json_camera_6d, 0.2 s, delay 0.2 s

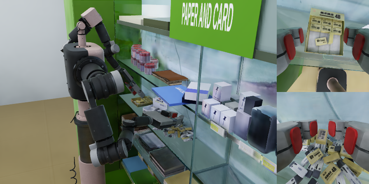R 249 150 1513, 71 0 70, 66 35 -67, 26. L 5 22 1913, 56 70 44, 46 18 -87, 106. Camera 744, 0 -94 -34
{"right": {"position": [0.249, 0.150, 1.513], "rotation": [0.246, -0.936, -0.253, 0.656, 0.353, -0.667], "gripper": 0.026}, "left": {"position": [0.005, 0.022, 1.913], "rotation": [0.693, -0.687, 0.219, 0.456, 0.182, -0.871], "gripper": 0.106}}

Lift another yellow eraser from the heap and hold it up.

{"right": {"position": [0.194, 0.103, 1.530], "rotation": [0.631, -0.672, -0.388, 0.602, 0.739, -0.302], "gripper": 0.025}, "left": {"position": [0.005, 0.022, 1.913], "rotation": [0.693, -0.687, 0.219, 0.456, 0.182, -0.871], "gripper": 0.106}}
